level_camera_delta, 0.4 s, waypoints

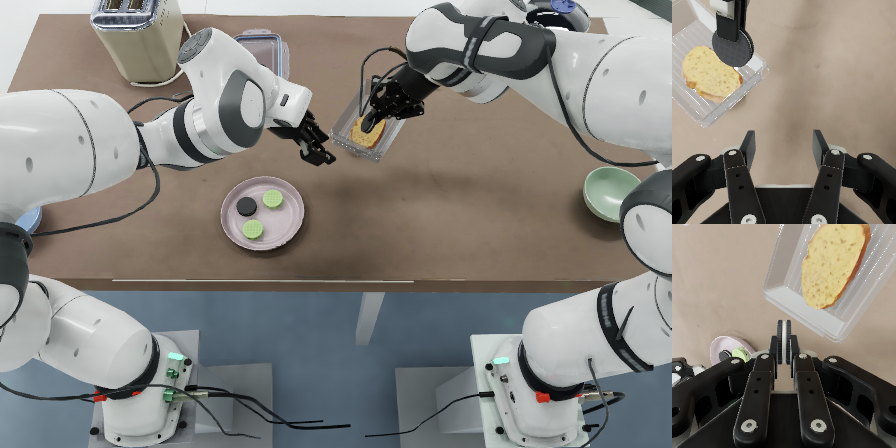R 86 763 632, -53 85 2, 84 53 -9, 13. L -15 767 551, 54 84 7, 25 -8 -97, 55. Camera 911, 1 89 45, 100 -1 0

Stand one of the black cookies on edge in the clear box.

R498521626489537451499 L382570457485460546501
